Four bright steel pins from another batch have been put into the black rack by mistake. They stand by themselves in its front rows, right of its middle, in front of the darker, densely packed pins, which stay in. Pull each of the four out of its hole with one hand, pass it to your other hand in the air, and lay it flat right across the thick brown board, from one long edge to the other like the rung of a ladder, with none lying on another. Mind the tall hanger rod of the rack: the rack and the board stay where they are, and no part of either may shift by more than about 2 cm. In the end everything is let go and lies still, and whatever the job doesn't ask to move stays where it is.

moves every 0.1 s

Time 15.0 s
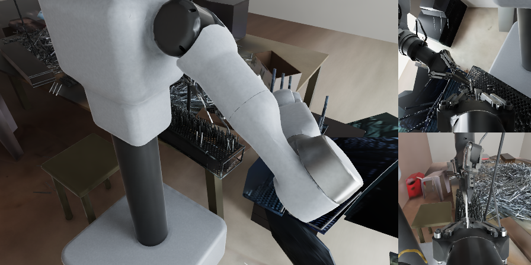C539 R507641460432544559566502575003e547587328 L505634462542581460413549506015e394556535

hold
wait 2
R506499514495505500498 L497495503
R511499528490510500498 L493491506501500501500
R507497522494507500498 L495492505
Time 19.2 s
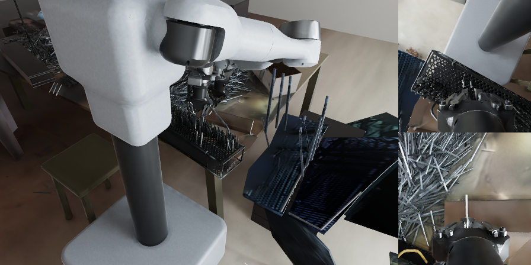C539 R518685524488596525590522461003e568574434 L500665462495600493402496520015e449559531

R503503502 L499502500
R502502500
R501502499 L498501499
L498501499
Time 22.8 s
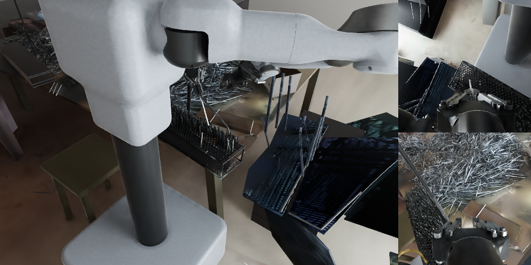C539 R523643494461571559592524532022e583549375 L504636463529591469407534512004e411551538

R494496473507492501500 L499496499494499492497
R493498474506492501500 L499497498494499493497
R491496469510489501500 L501494497492499490497
R493500471507492501500 L500496499494499492497
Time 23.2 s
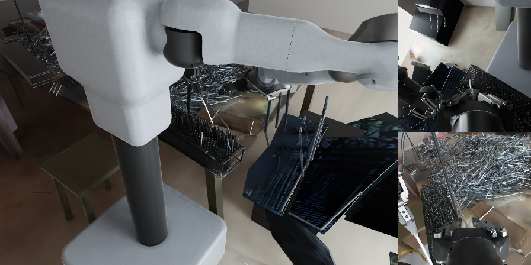C539 R521642482453564561586520546022e580549360 L505634462541583461412547507004e398554536

R492501471507492501500 L499499499498499497497
R490499468510489501500
R494502470507492502500
R495502472507492501500
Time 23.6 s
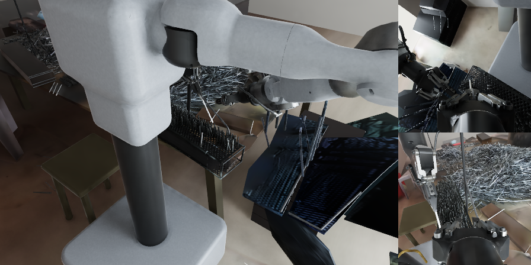C539 R518642471444555561579514560022e575549351 L505634462542582461412548506004e395555535

R495501471508491501500
R495502472507493501500
R498502484504496500500
R497501487503496501500
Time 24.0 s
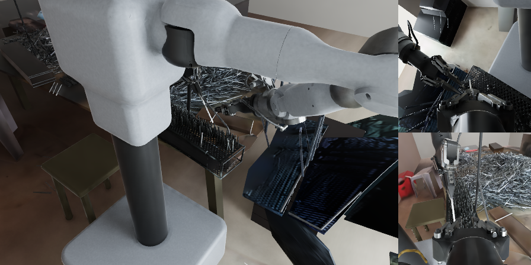C539 R516642462437549560572508568022e572549345 L505634462542582461413548506004e395555535

R498500487504496500500
R499502486503497500500
R498500489502497501500
R498500491502497500500
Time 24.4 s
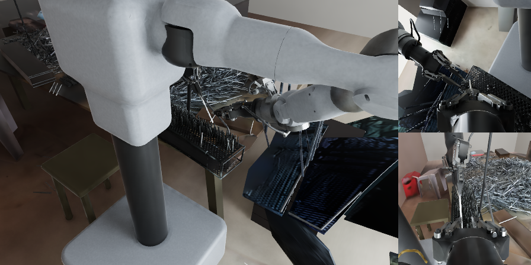C539 R515642457434546559569505572022e571549343 L505634462542582461413548506004e395555535

R499500492
R499500492502498501500
R498500493502498501500
R499502493501498500500
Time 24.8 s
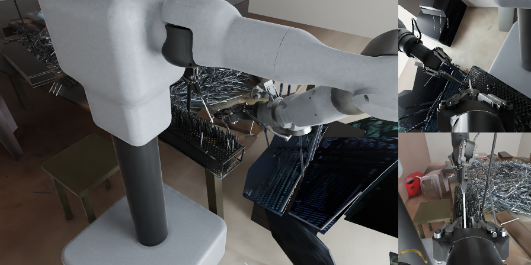C539 R514643455432544559567503574022e571549342 L505634462542582461413548506004e395555535

R498500495
R500500497
hold
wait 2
R492497506
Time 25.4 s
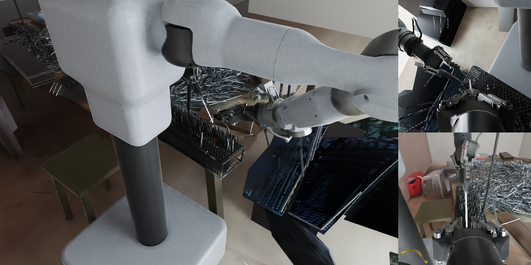C539 R514643454432544559567503575022e571549343 L505634462542582461413548506004e395555535

R484496513
R479494516
R480494515
R487496509501499500478
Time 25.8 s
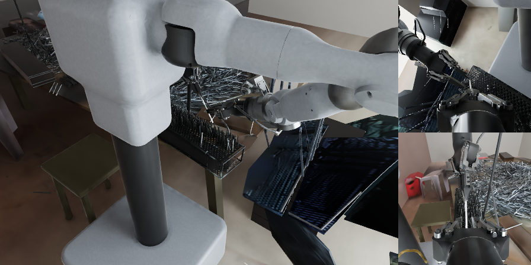C539 R508641460432544559567503575018e573550347 L505634462542582461413548506004e395555535

R494498502501499500478
R498500500500499500488
hold
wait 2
L500499500500500500514
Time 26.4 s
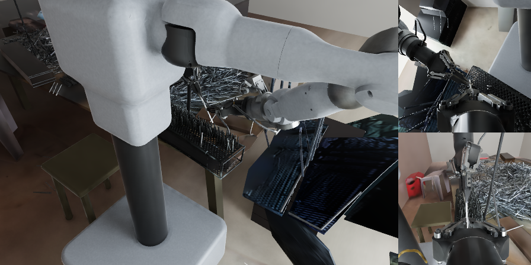C539 R507641460432544558566502575003e574550347 L505634462542582461412548506004e395555535

L500499500500500500513
L500499500500500500510
hold
hold
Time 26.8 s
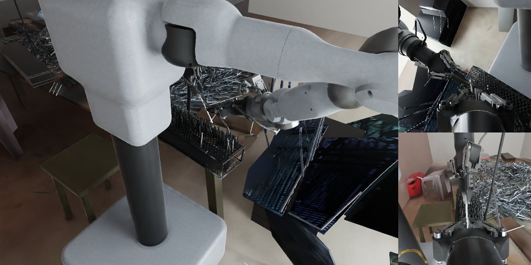C539 R507641460432544558566503575003e574550348 L505634462542582461412548506015e395555535

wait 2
R507499514495506500498 L497495504
R514499528490511500498 L494490506
R509497520495506500498 L496492505
R509498520494507499498 L497501502502501503500
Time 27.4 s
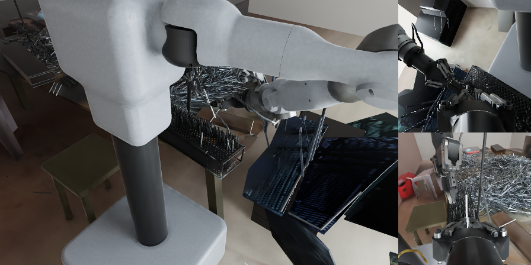C539 R511641468439551561574510567003e576550351 L503631463541582461412547506015e393553535

R514500527489511499498 L497508502504502506500
R508495522494507499498 L500506502503501504500
R510498521494507499498e504506509 L501509500503500504500
R514501527490511500498e506507516 L500515499504501506500
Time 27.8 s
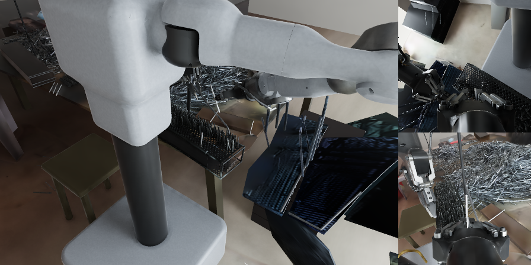C539 R516641478447559561582518554003e578551356 L502635463535587465409540509015e400552536

R509498521494507500498 L501511498503501504500
R510502520493507499498 L502512500503500504500
R516505528489512499498 L501516499504501506500
R510500522494507499498 L501511499503501504500
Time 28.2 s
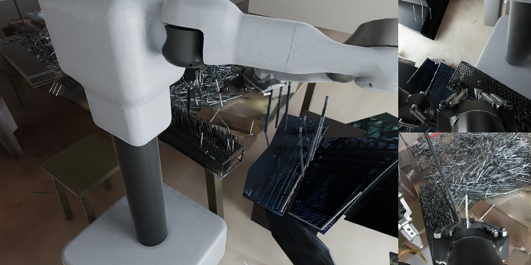C539 R520641487455567560588523540003e581552366 L503640463529591469407534512015e410553538

R510503520493507499498 L501511499503501504500
R514510526489512499498 L501516499505501506500
R513510533489513499498 L502519498505501507500
R513515530488513499498 L502519499505501507500
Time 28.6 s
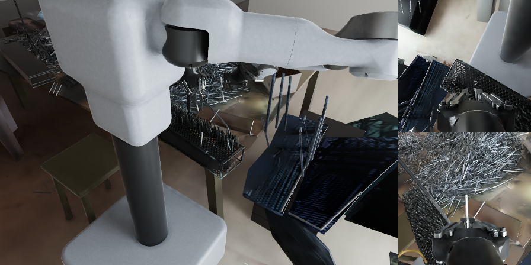C539 R524645498465576555594528521003e584553379 L503646462521594474404525515015e420553538

R512519529488513499498 L502519499505501507500
R510523528488513499498 L502519498505501507500
R507516516492508499498 L501512499503501504500
R505517514493507499498 L500512499503501504500
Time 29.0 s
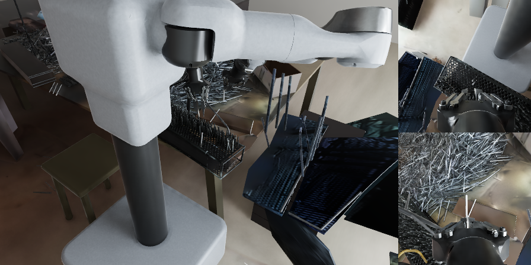C539 R527652507474584548596529502003e584555396 L504652462513597480403517518015e431554536

R506526517490510499498e495499542 L500515499504500506500
R503522515493508499498e495495537 L501512498503500504500
R507523514493508498498 L501511499502501504500
R504531513491509499498 L500514499503501505500
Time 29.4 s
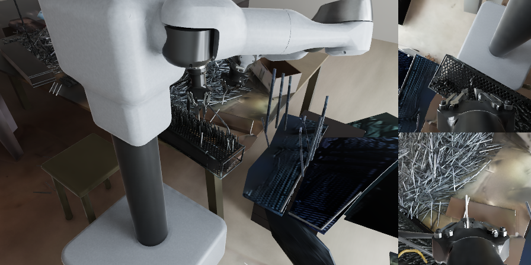C539 R527662513480589540595528487003e582556410 L504656461506599484402509519015e439554534

R501531514492508499498 L501514499503500505500
R502532512493509499498 L500513499503500505500
R501532511493509499498 L501512499503501504500
R499530508493507499498e487510528 L500511498503501504500
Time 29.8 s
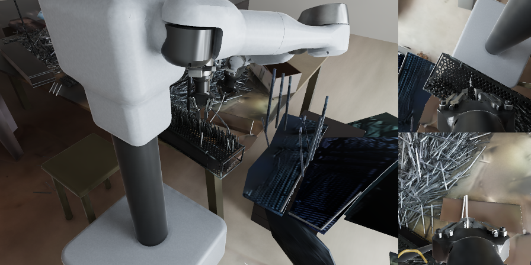C539 R525674517484593532593525474003e577562423 L505661461500599488402503520015e446556532

R501523507495506499498e489505522 L500509499502500503500
R503519505496505499498 L500508499502500503500e508509496
R503517504496504499498 L499508500502500503500
R502515503497503500498 L501506498
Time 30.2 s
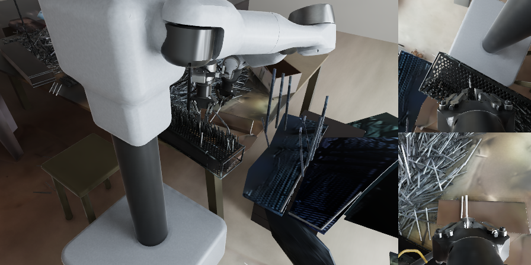C539 R525681520486595528591523467003e573564430 L505663460497600491402499520015e450558530

R502512502498503500498 L501505500501500501500
R502510501498503500498 L500505500
R500508502e495498510 L499504499501500502500
R501508502498502499498e495496510 L499504500
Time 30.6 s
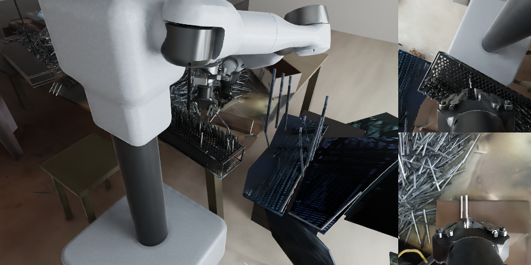C539 R524685520487596526590522463003e571565433 L505664460495600492402497520015e452558529

R503507501 L500504499
R503507502499502499498 L499504500501500501500
R503507500 L499504499
R501505500 L499503500e500507499
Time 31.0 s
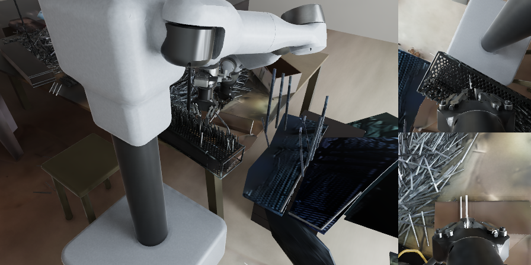C539 R524686521488596525590521462003e570566435 L505665460494600494402496521015e453559528

R502503499e498497503 Le499506500
R502502499
R503501500
hold
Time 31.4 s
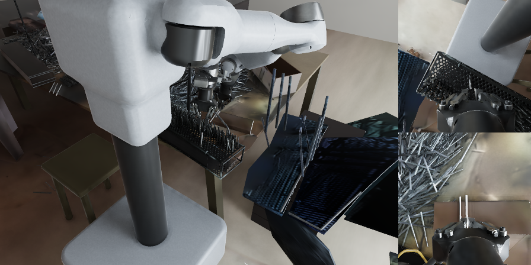C539 R525687521488596525590521461003e570565436 L505666460494600494402496521015e453560528

hold
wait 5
R500506501 L500507500
R500513501499501500498 L500515499
R500517499 L498518499
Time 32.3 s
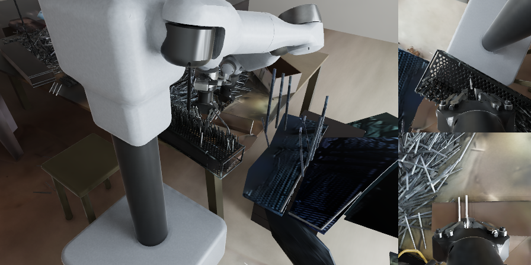C539 R525690521488596524590521461003e569567437 L505669460495600494402496520015e453562528

R500516499 L498517498
R501510499500501500514 L499509499500501501484
R501504499500501500514 L499503498500501501484e499507499
R500501500500500500511 L500500499500501501492e498506500
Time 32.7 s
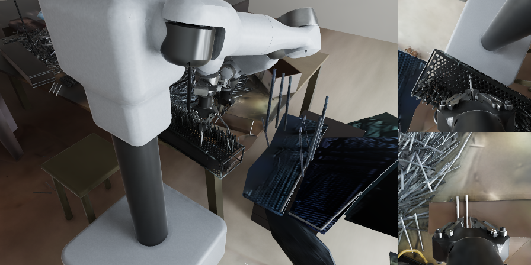C539 R524693521488596524589521460014e568569437 L505673460494600494402495521003e453565527

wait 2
R501501499
R501501499
R504483494501499500507 L500484501
R506464490503497500507 L501468502
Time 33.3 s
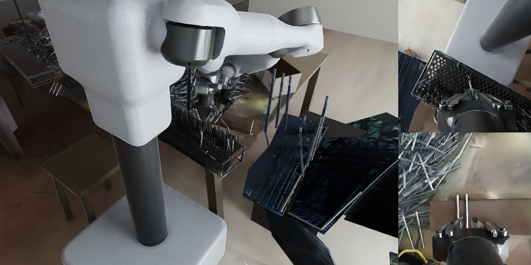C539 R525689520488596525590521461019e570566434 L504669460493600493402494521003e453563528

R507448488508492500505 L505455504
R503443486511488501500 L505451505
R502442482512486501500 L505449505
R502443482512486501500e521476446 L505449505
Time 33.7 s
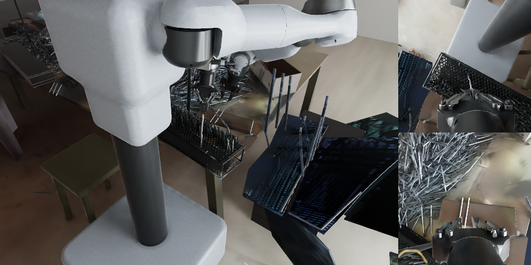C539 R529667515483591538595526481022e579554418 L505650461492599493402494521003e450553530

R500453481511488501500e516483449 L505463504497499494497e484466507
R498462482511489501500 L503477503494498490497e470476511
R497471483508490501500 L497486505495499492497
R497475479509490501500 L497490501494499491497
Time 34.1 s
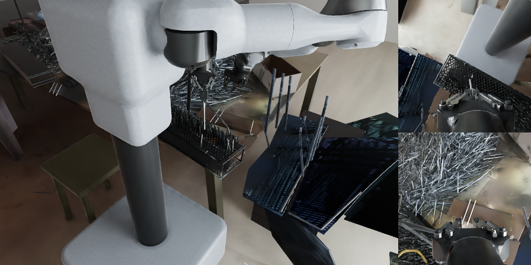C539 R529652508475584548596528500022e584548400 L507640463504599486402507519003e440546534

R496475475511488501500 L498491499492499488497
R496484479507492501500 L496495499494499492497
R494486479508492501500e499491468 L496495499493499492497
R492484472512488501500e497493457 L498493498491499488497
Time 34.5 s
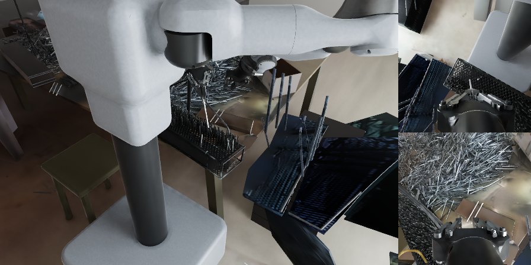C539 R527645499467577555594527519022e584546385 L506638462519595475404523516003e424549537

R496491476507493501500 L496496500494498492497e466505503
R493493477507493501500 L496496499494499493497e467504500
R490490472511488501500 L497493500492499489497
R494496475507492501500 L496496501494498492497
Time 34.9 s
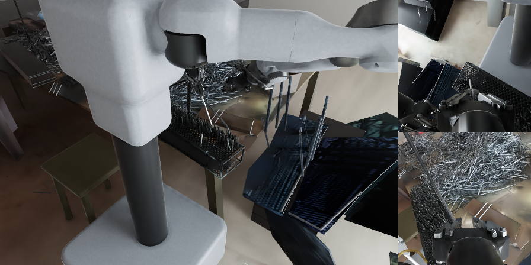C539 R525642489458570559590524535022e582546369 L506636463532589467408537511003e407552537

R494497476507493501500 L496496499494499493497
R490496470511490501500 L498493499492499489497
R493500473507493501500 L497496501494498492497
R491500474507492501500 L496500499498499498497
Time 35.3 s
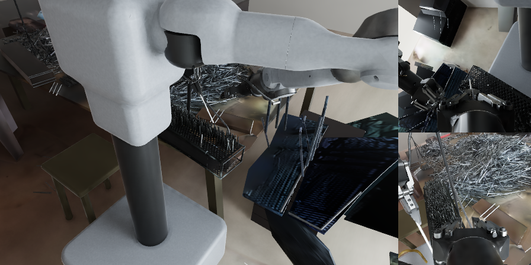C539 R522642478450562561585519550022e578547358 L505634462542582460413548506003e395555535

R489498470511489501500
R493503472507493501500e488507474
R495503474507493501500e489506477
R493500474509492501500
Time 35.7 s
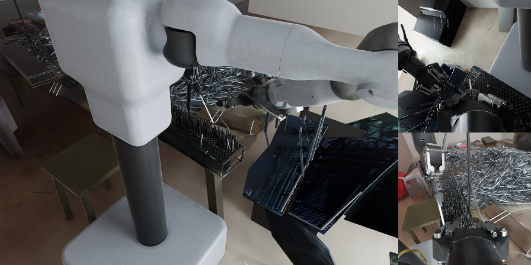C539 R518642467441553561576512563022e574549348 L505634462542581460413548506003e395555535

R495503475507493501500
R497501485504496500500
R499501488503497500500
R496499487504496501500
